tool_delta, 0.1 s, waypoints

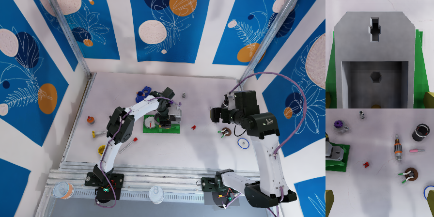R 298 645 400, -5 77 63, 100 0 7, 93. L 59 920 522, 34 94 0, 0 0 -100, 91. Camera 991, 2 84 55, 100 -3 0

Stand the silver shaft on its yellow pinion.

R500500500500500501500 L492506454500501500499
